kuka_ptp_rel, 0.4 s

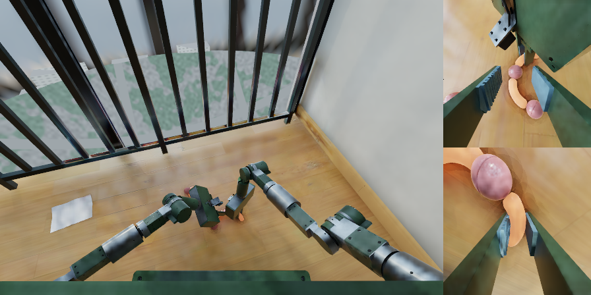R joints 136 -102 -124 -23 22 75 -27, 518 -76 17, -13 3 -99, 78 -62 -12, 20. L joints -95 -92 138 -79 -20 47 29, 513 0 87, 24 -60 -77, -93 -36 0, 42. Torso joints 221. Base. Camera 143 2 954, 63 0 -77, 0 -100 0

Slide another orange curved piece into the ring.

R: GRIP(4.2)
L: PTP_REL {A1 -0.92, A2 0.17, A3 0.00, A4 1.40, A5 -1.54, A6 0.06, A7 1.77}
L: GRIP(40.5)
